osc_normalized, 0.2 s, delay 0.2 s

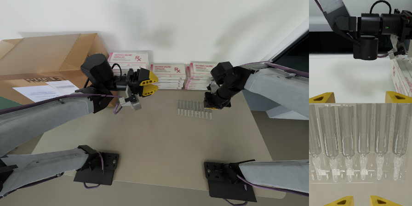R 291 -243 94, 4 0 -100, -8 -100 0, 12. L 274 35 285, 3 -100 -1, -2 1 -100, 39. Camera 51 9 555, 47 7 -88, 8 -100 -4

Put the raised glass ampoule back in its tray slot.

[-0.004, 0.099, 0.042, -0.011, -0.104, 0.000, 0.74, 0.000, 0.000, 0.000, 0.000, 0.000, 0.000, 0.15]
